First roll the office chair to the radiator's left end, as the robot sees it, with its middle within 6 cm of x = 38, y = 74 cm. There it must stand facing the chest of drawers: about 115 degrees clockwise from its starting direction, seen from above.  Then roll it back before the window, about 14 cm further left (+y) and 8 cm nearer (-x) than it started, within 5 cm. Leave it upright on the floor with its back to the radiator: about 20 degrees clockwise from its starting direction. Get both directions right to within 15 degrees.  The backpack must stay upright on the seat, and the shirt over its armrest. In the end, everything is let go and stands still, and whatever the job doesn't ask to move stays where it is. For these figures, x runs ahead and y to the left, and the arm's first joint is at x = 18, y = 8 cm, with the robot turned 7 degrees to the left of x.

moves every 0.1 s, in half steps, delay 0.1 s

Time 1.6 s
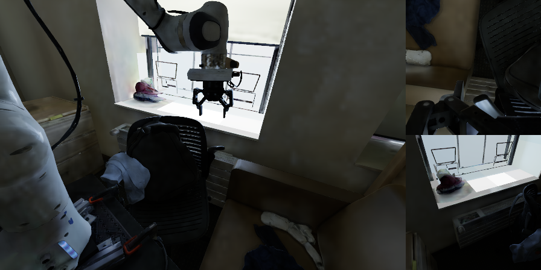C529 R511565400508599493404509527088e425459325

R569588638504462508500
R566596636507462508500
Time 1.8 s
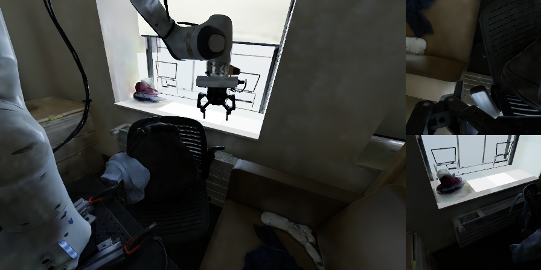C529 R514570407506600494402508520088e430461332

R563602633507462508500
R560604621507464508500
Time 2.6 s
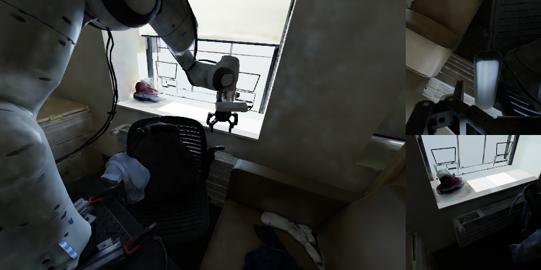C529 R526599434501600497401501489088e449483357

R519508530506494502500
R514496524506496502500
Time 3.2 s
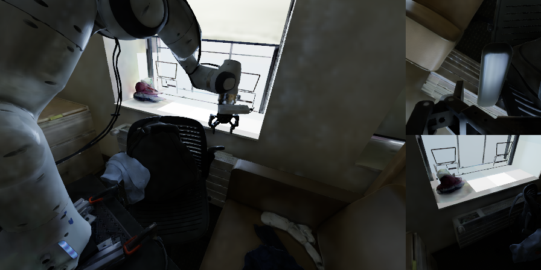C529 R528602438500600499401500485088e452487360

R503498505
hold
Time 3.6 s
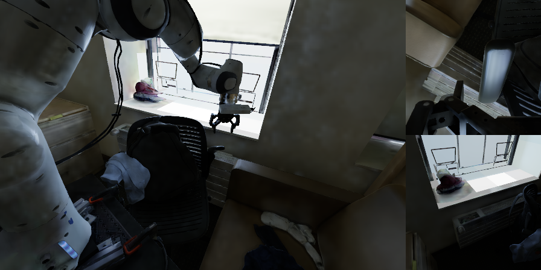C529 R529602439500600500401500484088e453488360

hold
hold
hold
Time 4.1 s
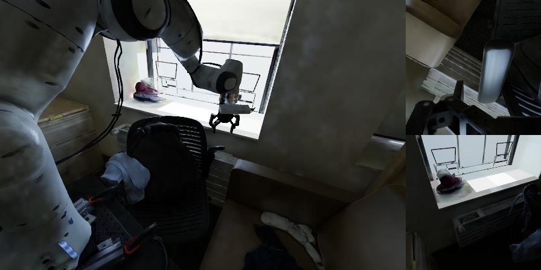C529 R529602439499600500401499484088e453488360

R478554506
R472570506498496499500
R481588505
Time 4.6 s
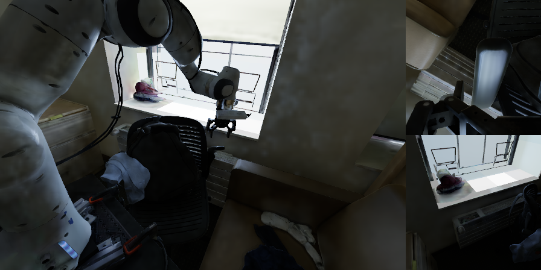C529 R526609440497600499401497483088e454491362

R503576500502500494500
R504566501502500494500
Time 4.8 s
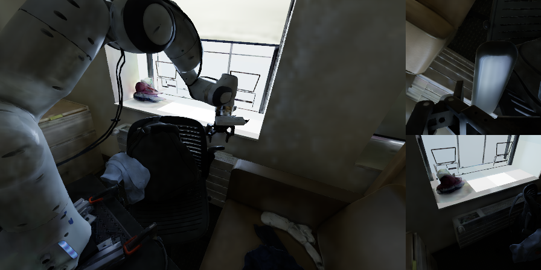C529 R525619439497600499402497483088e456495364

R503554502502500494500
R503548505504500495500
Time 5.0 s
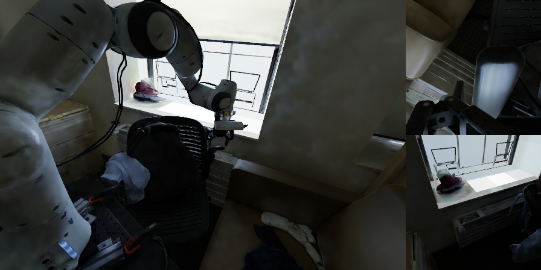C529 R525624439498600498402497483088e457497365

R505542507504500495500
R505538507
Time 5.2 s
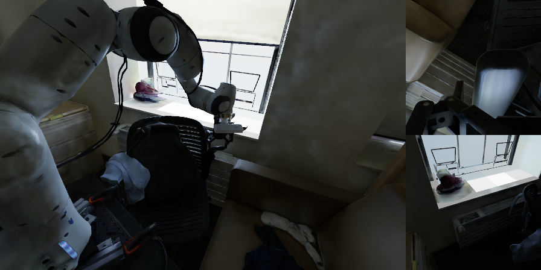C529 R525627439498600498402497483088e457499366

R507526508
R508520506
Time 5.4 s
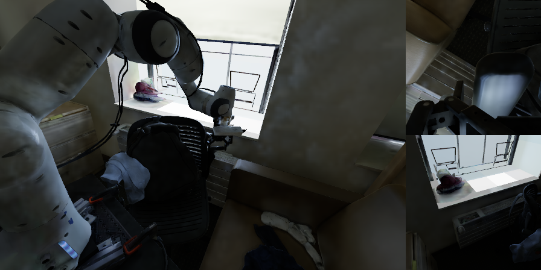C529 R524629439498600498402497483088e458500366

R508518509
R509520507
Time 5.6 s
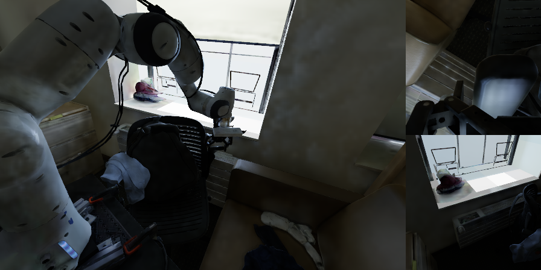C529 R524631439498600498402498483088e458501366

R507522508
R508518506504500495491
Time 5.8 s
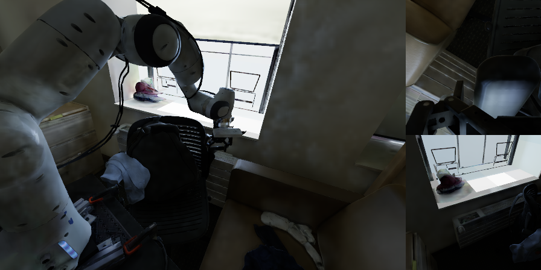C529 R525632439498600498402498483088e458501367

R507512508504500495491
R507506508504500495494
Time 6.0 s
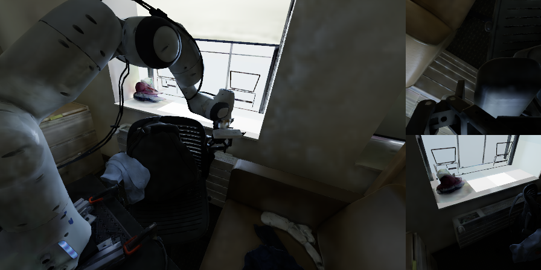C529 R524633439498600498402498483086e458502367

R507502508
R508502506
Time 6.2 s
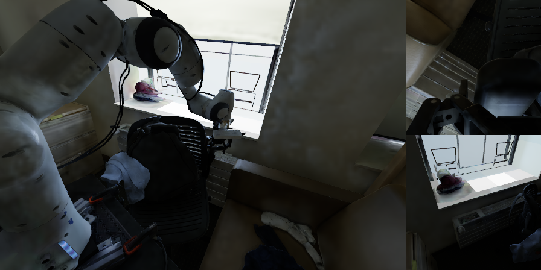C529 R525634439498600499402498483079e459502367

R508502506
R505504504
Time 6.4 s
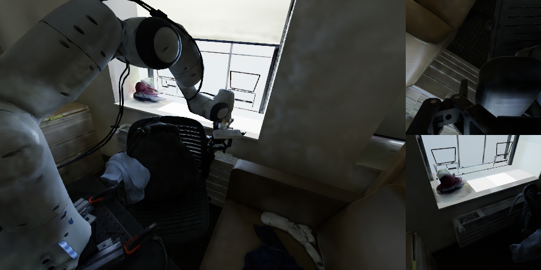C529 R525634439499600499402499483079e459502367

R502504501
hold
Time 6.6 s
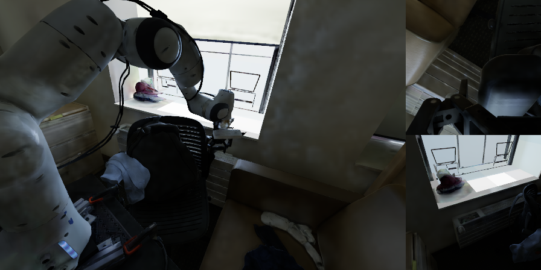C529 R525634440499600500402499483079e459503367

hold
R500498497498500499491
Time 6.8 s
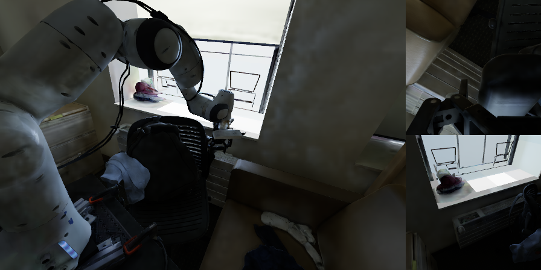C529 R525634440500600500402500483079e459503367

R498496496498500499491
R498492496498500499460
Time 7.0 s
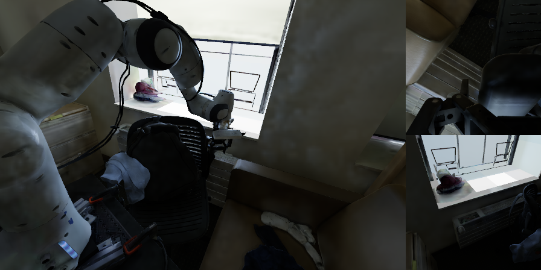C529 R525634440500600501402500483073e459503367

R498490496498500499460
R498490496498500499460
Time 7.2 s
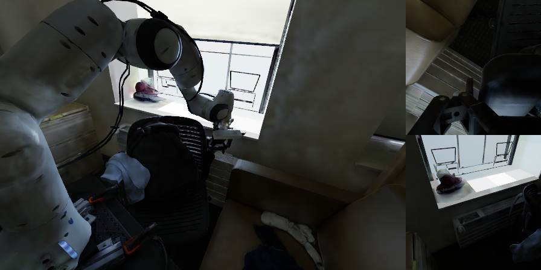C529 R526634440500600500402500483067e459503367

R498490496498500499460
R495492493497500500460
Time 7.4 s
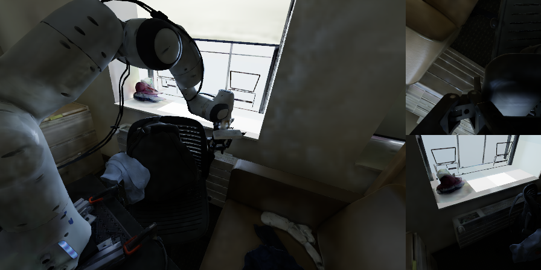C529 R526634440500600501402501483050e459503367

R495492493497500500460
R495492493499500502460
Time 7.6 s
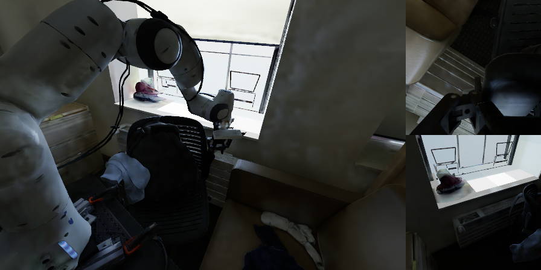C529 R526634440500600501401501483049e459503367

R495492493
R495492493
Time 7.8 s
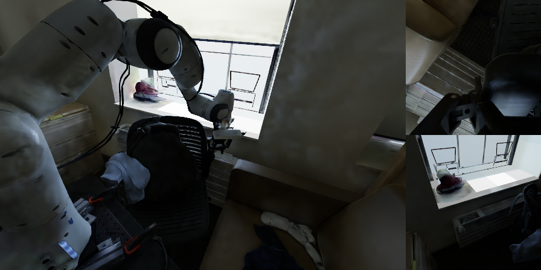C529 R526634440500600501401501483049e459503367

R495492493
R495492493
R488492496499512502490
R483496499499526502490
R478498503499538502490
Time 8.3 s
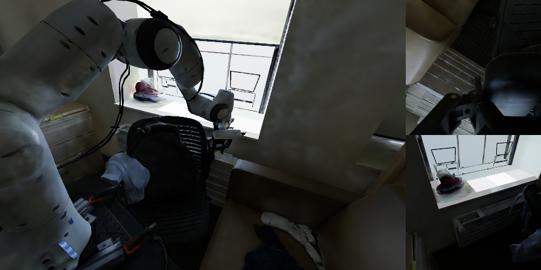C529 R526634440500600501401501484049e459503367

R471498508499546502490
R469502514499554502490
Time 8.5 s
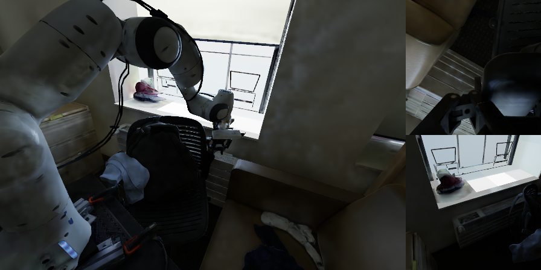C529 R525634440500600500401500487049e459502367

R467502520500560500490
R463502527503554500490
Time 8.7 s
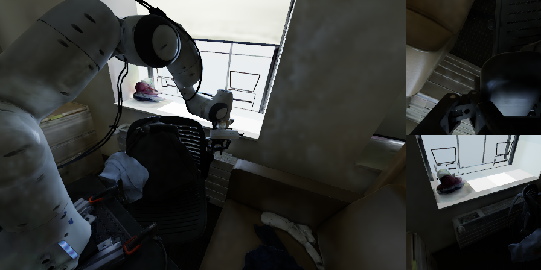C529 R524634439500600499400500494050e458502367

R460504532506548499490
R453504537507542501490
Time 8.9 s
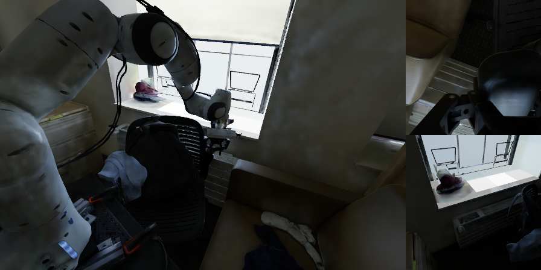C529 R522634438500600497400500504052e456501368

R445508541507538501490
R434510545508534499490
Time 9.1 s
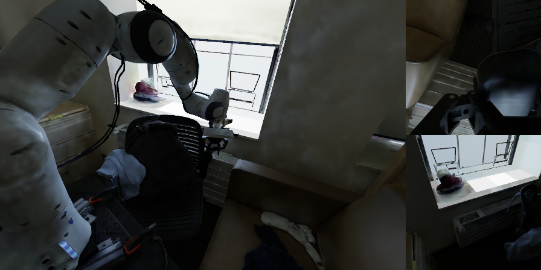C529 R519634438499600496400500509052e455500368

R426514549508530499490
R414512552510530497490
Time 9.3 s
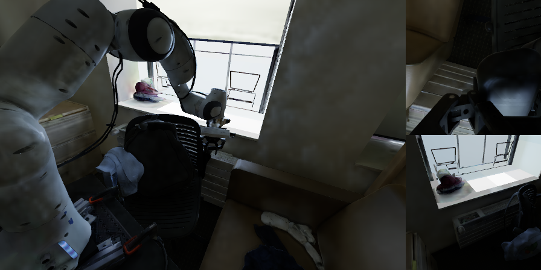C529 R516634439499600496401499512052e453499369

R402514553510528497490
R394518554507528498490
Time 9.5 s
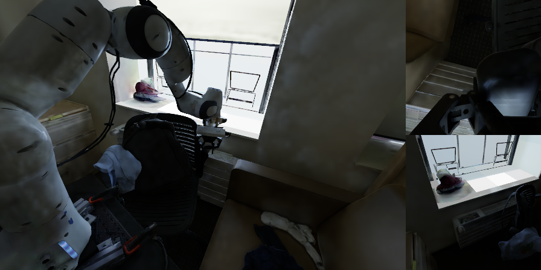C529 R512634441499600496401500514052e452498369

R388516555507528498490
R413518546507524498490
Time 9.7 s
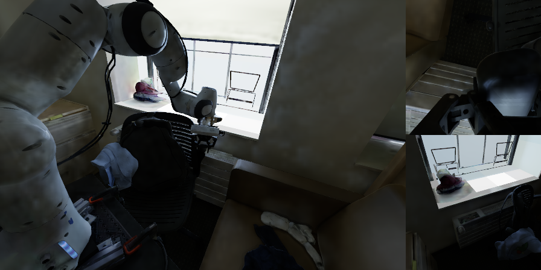C529 R504634444500600497402500517052e448496371

R415516547508522499490
R416514546508522499490
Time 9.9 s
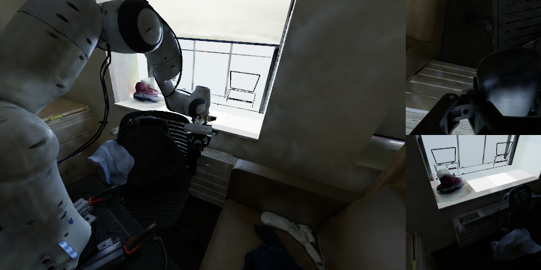C529 R497634446499600497402500520052e445495372

R440518537507520498490
R436516539507520498490
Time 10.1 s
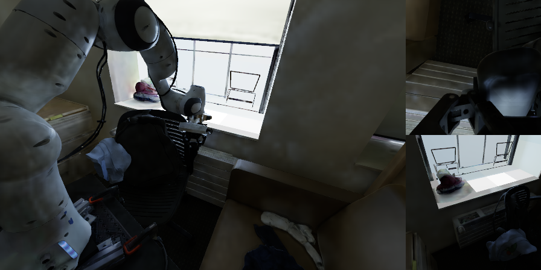C529 R491634448499600497402500522052e442494372

R429510546506520499490
R444508540506518499490
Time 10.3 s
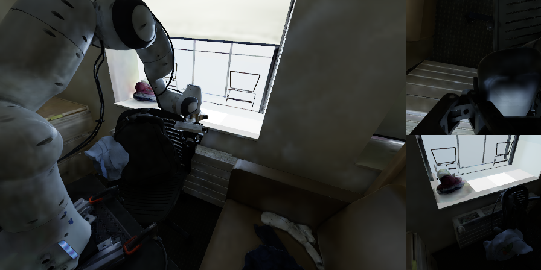C529 R488634450499600497403500523052e441493373

R431512545506518499490
R418512550506518499490
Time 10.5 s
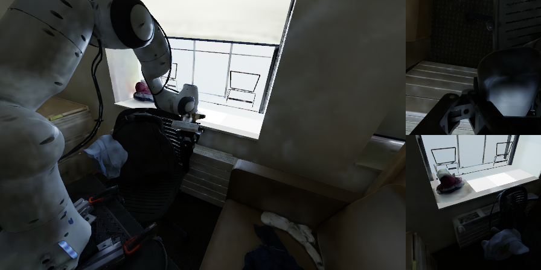C529 R483634451499600497403500525051e439493374

R431514545507516498490
R417518547506518499490
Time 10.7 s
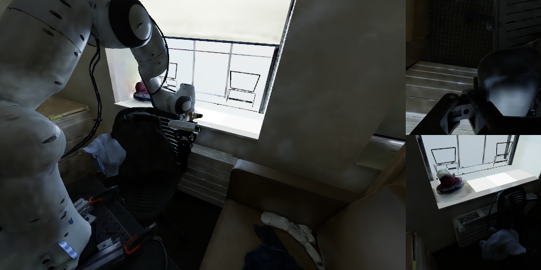C529 R480634453499600497403500526051e437493374

R407514547506518499490
R425518540506516499490
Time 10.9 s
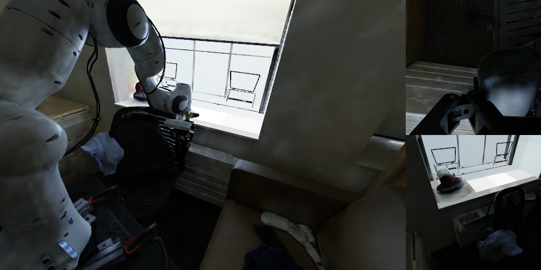C529 R474634455499600497404500527051e435493375

R416514536506516499490
R408516532506514499490
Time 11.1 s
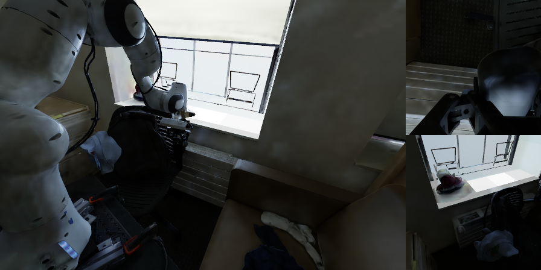C529 R470634456500600497404500528051e433492375

R426520526506514499490
R418522517506514499490
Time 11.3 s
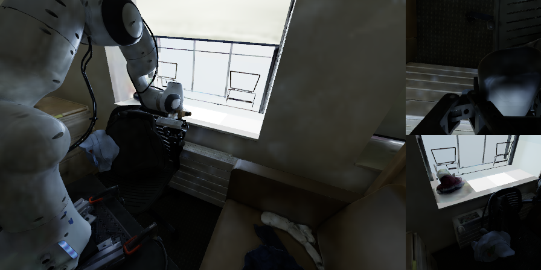C529 R464634458500600497404500529051e431492376

R409522510506514499490
R425520505504514498490
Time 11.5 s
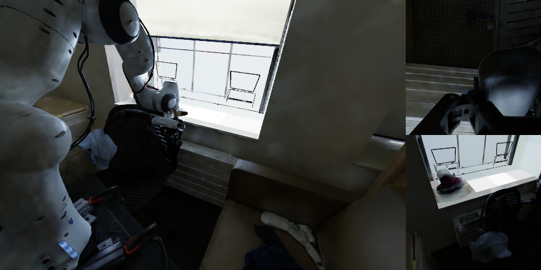C529 R458634459500600498405500530051e428491376

R415516495503516500490
R409514487503520500490
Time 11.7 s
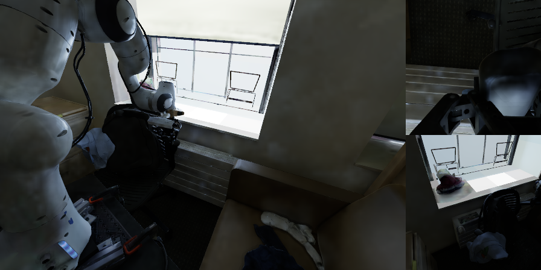C529 R453634459500600499405500532051e426490376

R423512488503518500490
R416508480503522500490
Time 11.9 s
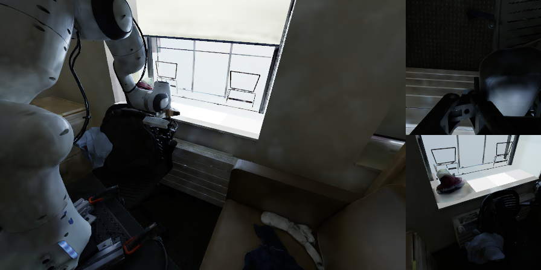C529 R449634458500600499406501533050e424489376

R411512474503524500490
R427510476503522500490
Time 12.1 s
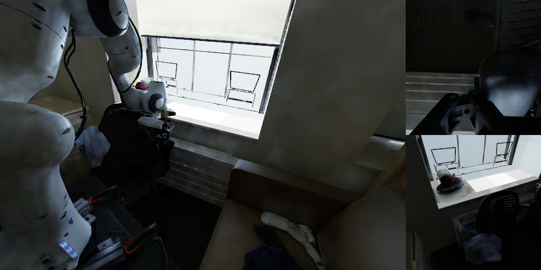C529 R442634456500600498407501537050e421487375

R423504472503524500490
R419502467503524500490
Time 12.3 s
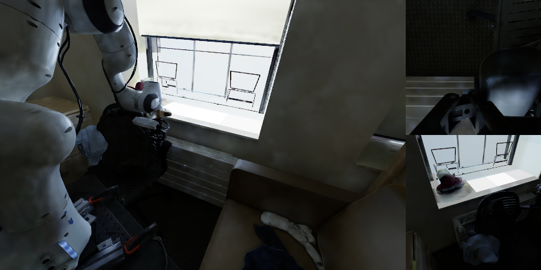C529 R437634453500600498408501540050e419486374

R434496474503522500490
R428496469503522500490
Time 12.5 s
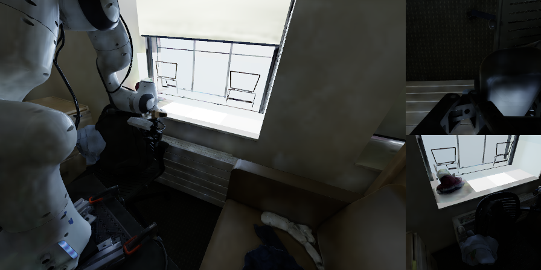C529 R432634451500600498410501543050e416484373

R423498465504522501490
R437502473504520501490
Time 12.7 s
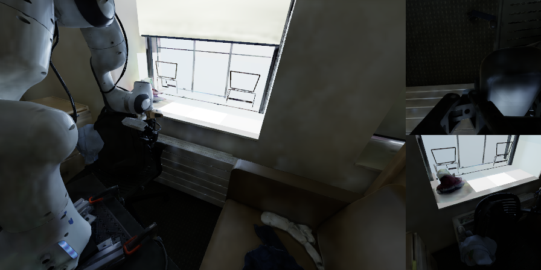C529 R428634449500600498411501545050e415483372

R432500467504520501490
R426504462504522501490
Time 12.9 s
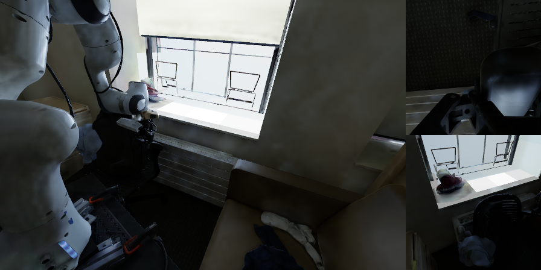C529 R422634445500600498412501548050e412481370

R437502471506520499490
R429506464503522500490
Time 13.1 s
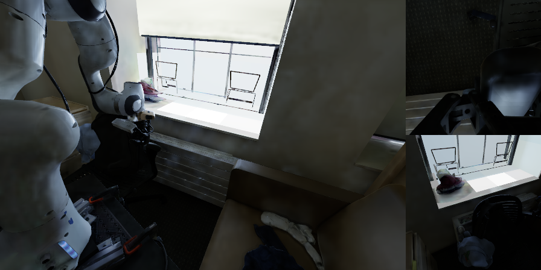C529 R418634442500600498414501551049e410480369

R424508461503524500490
R438504469503522500490
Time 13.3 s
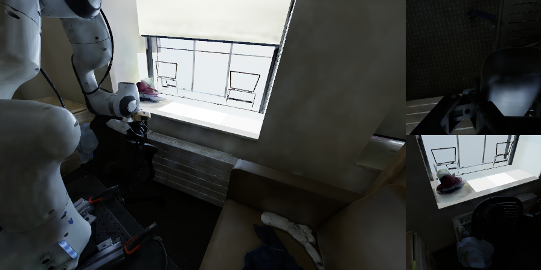C529 R413634439500600498416501554049e408479367

R432506464503526500490e457492487
R422504457504532498490
